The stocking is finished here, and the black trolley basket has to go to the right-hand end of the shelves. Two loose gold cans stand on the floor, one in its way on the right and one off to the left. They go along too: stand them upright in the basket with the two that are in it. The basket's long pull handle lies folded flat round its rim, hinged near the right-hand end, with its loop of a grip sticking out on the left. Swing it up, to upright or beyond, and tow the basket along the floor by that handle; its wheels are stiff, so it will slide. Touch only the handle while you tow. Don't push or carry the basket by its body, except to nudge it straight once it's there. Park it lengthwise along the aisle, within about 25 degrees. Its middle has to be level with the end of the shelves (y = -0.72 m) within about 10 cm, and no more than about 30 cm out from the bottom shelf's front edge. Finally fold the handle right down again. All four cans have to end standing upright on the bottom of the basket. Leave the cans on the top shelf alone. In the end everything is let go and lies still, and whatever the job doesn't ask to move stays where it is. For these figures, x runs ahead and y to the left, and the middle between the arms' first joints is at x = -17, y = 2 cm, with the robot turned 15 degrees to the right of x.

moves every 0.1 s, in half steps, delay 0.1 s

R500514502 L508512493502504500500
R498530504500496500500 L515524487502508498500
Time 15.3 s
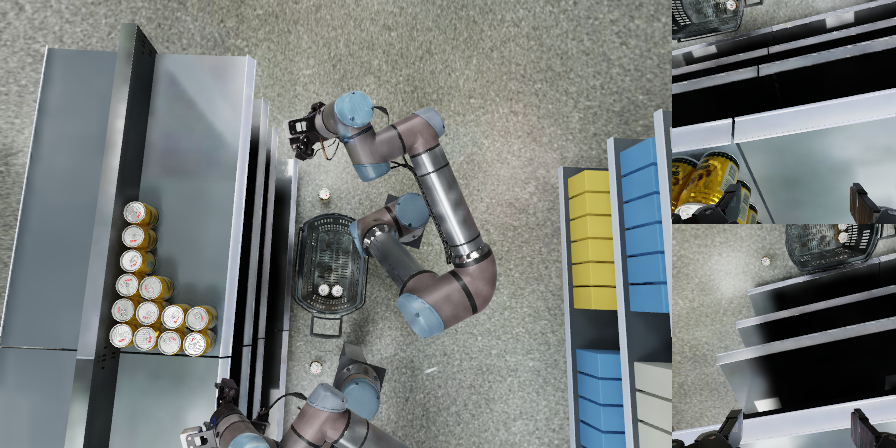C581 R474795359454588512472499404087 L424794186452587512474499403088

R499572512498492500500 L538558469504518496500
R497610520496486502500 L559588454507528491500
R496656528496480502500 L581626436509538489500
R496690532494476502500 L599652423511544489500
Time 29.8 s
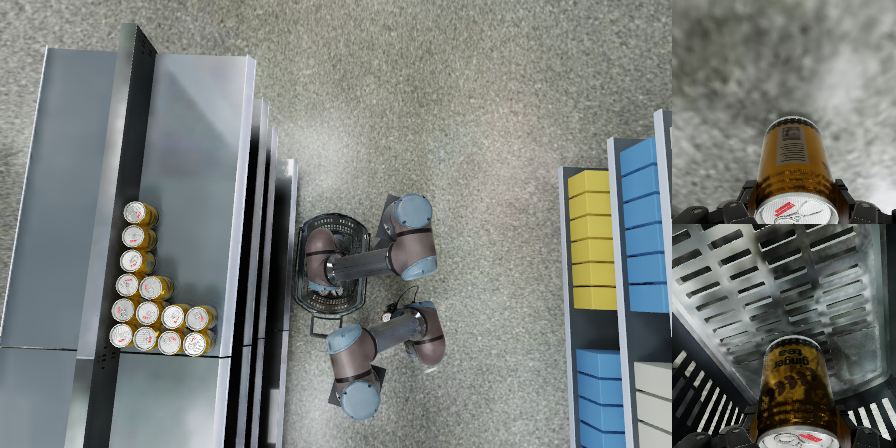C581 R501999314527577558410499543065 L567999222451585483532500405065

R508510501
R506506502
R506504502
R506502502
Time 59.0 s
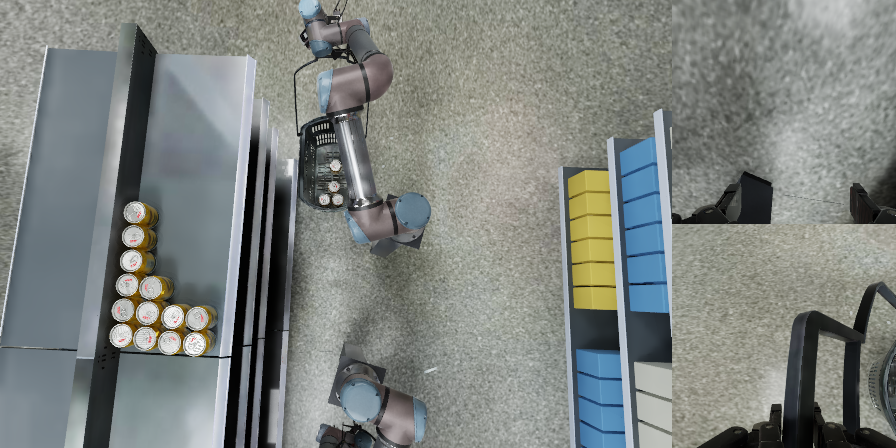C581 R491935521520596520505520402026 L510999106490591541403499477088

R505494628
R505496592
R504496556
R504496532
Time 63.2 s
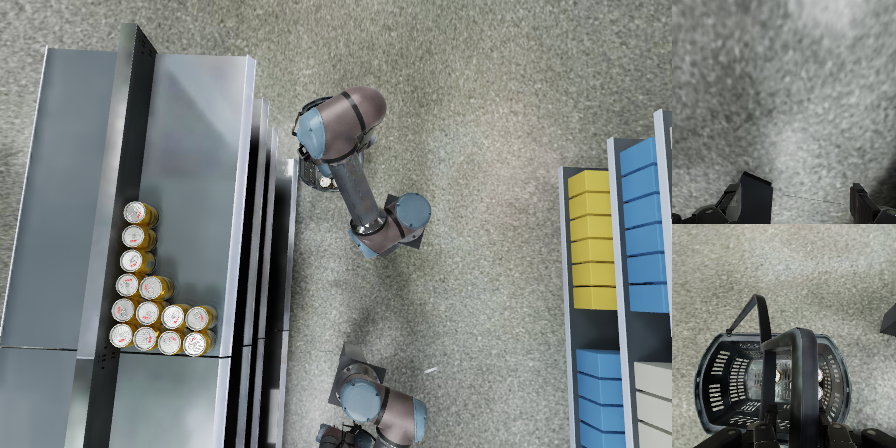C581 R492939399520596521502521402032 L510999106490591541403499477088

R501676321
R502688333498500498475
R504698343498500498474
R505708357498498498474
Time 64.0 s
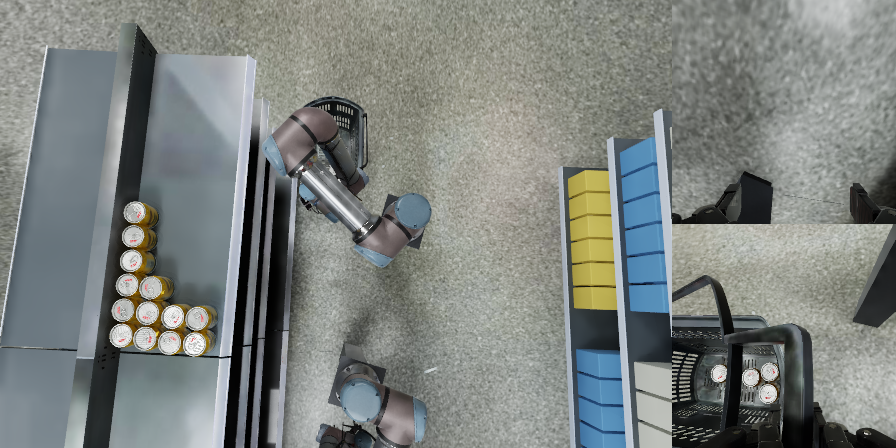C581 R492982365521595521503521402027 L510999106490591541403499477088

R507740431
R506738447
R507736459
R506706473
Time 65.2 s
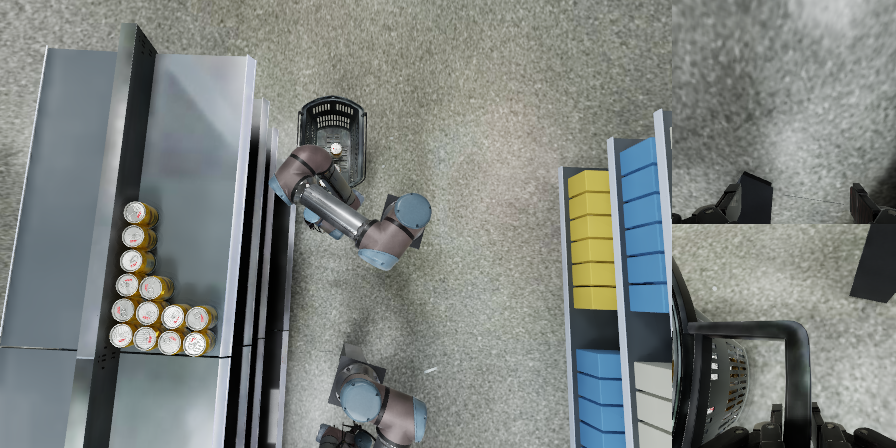C581 R492999354521595522503521402024 L510999106490591541403499477088

R503502492
R502500494
hold
hold
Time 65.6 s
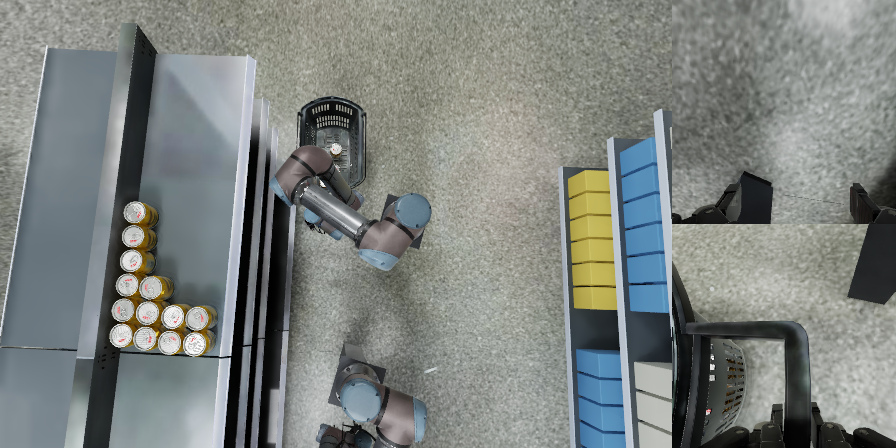C581 R492999353521595521503521402024 L510999106490591541403499477088

hold
hold
hold
R498498504
R498498504
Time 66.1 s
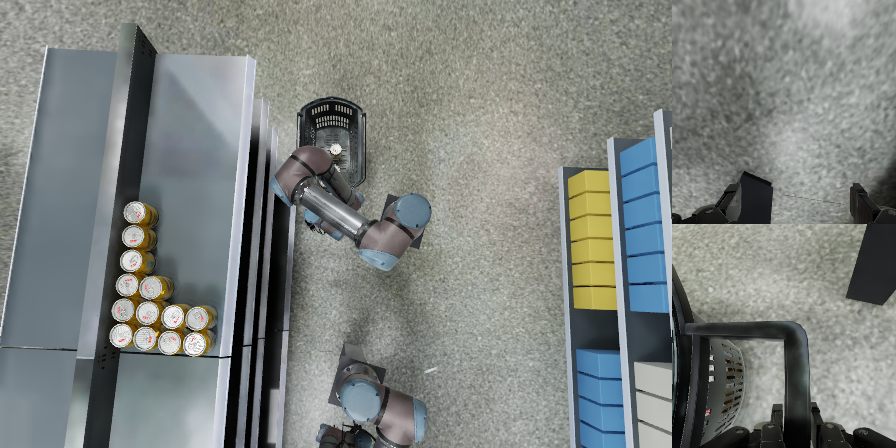C581 R493999353521596521503520402024 L510999106490591541403499477088

R498498504
R498498504
R498498504500500502537
R498498504500502502537
R498498502500500502537
R498500500500500500537
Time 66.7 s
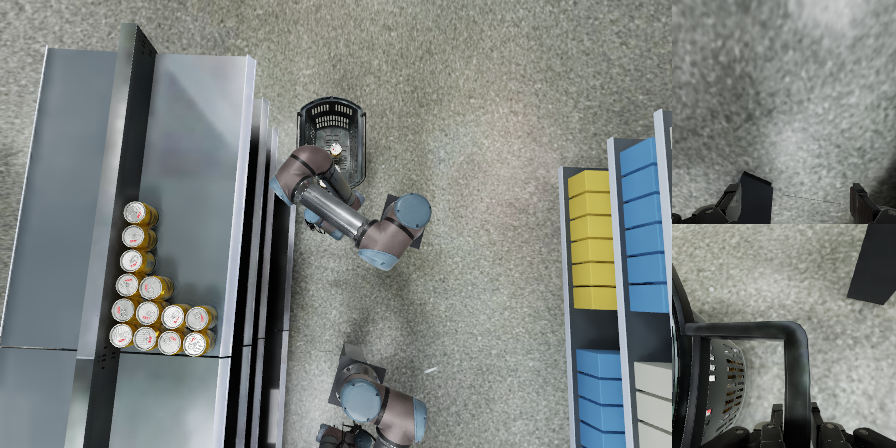C581 R493999353521596521503521402028 L510999106490591541403499477088

R498488496500500500527
R495474492500500498512
R489436487
R483400481
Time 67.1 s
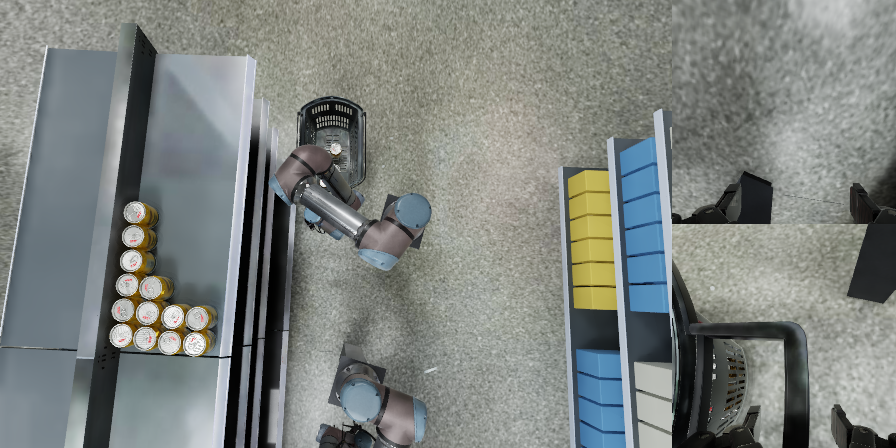C581 R492999353520596521503521402060 L510999106490591541403499477088

R482354495
R483320509
R486298529
R489286545
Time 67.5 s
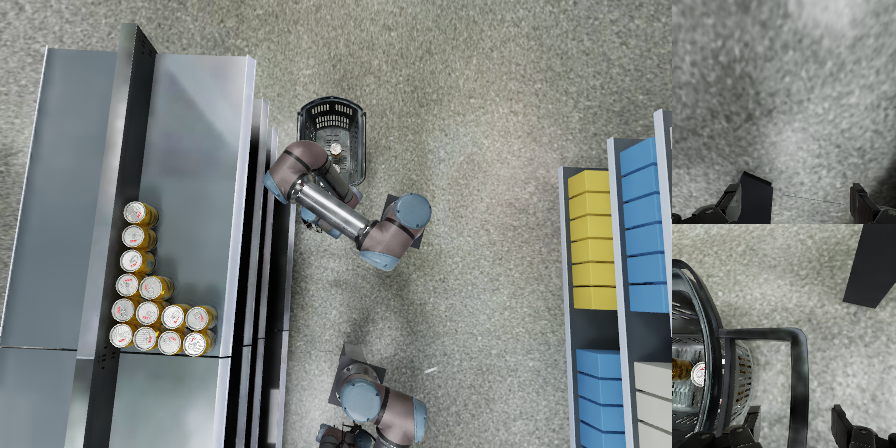C581 R489999353521596521503521402060 L510999106490591541403499477088

R492294551
R496306552
R499344542
R500380532
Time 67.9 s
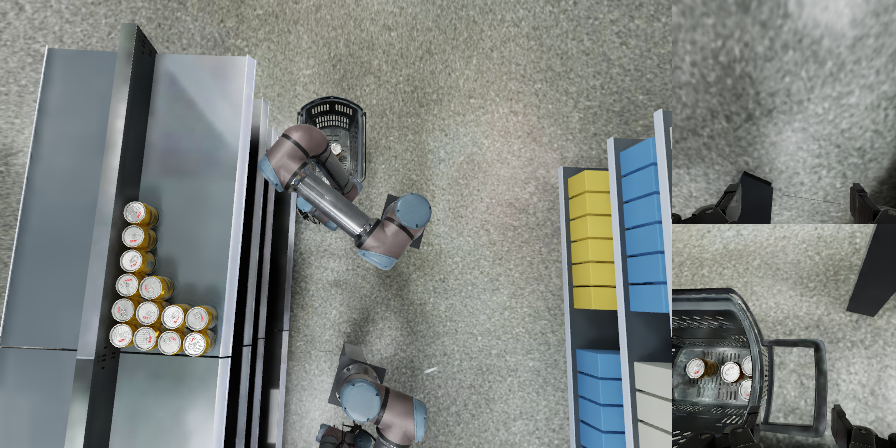C581 R488999358521596521503521402060 L510999106490591541403499477088

R501422520
R501454512
R502476506
R502488502
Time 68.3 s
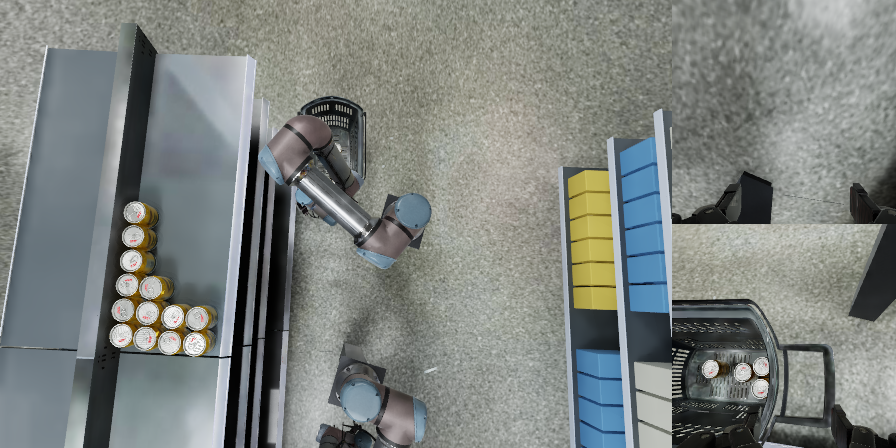C581 R488988362521596521503521402060 L510999106490591541403499477088

R502496500
hold
hold
hold
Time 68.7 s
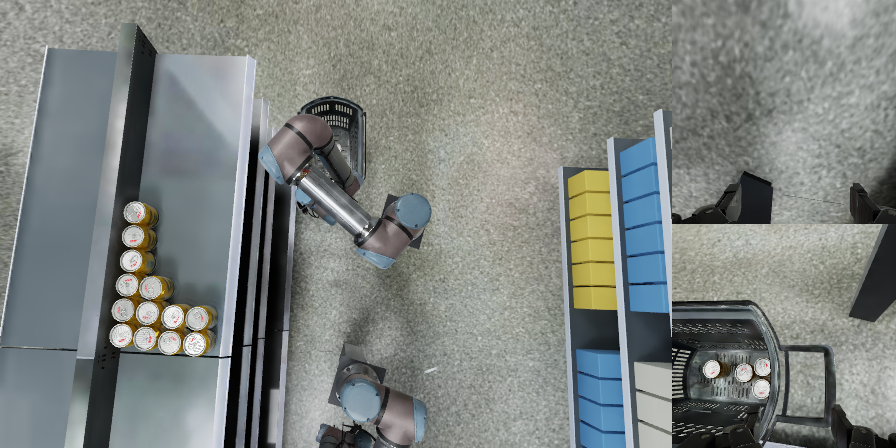C581 R488987362521596521503521402060 L510999106490591541403499477088

hold
hold
hold
hold
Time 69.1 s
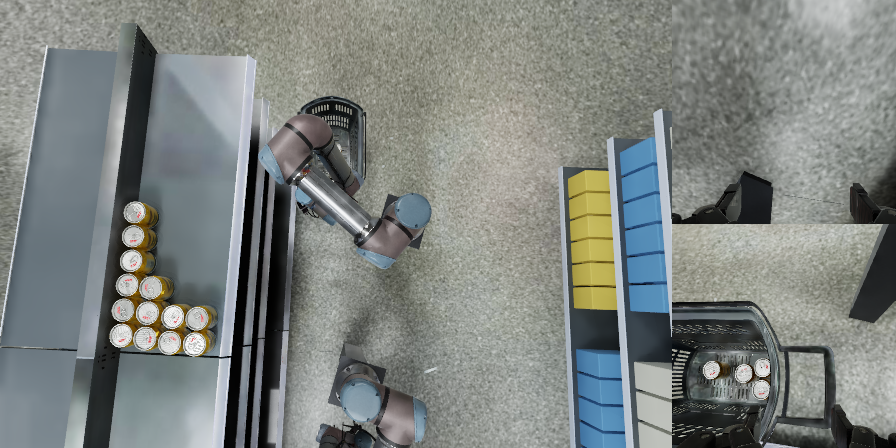C581 R488987362521596521503521402060 L510999106490591541403499477088

hold
hold
hold
hold
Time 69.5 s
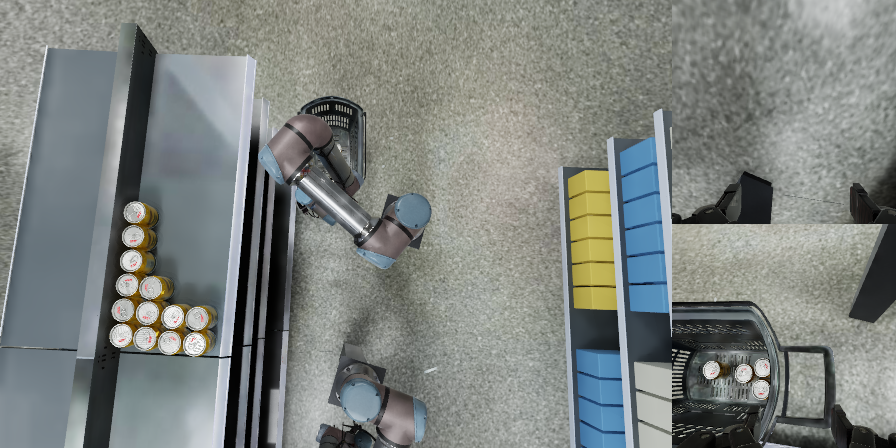C581 R488987362521596521503521402060 L510999106490591541403499477088

hold
hold
hold
hold
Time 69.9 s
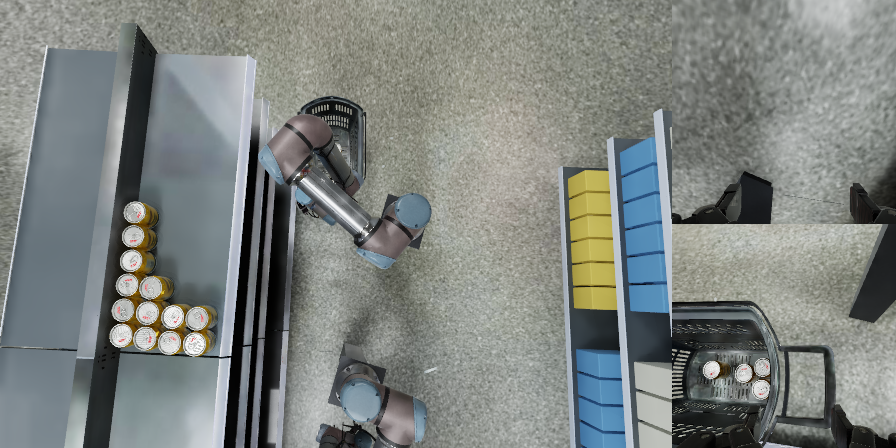C581 R488987362521596521503521402060 L510999106490591541403499477088

done
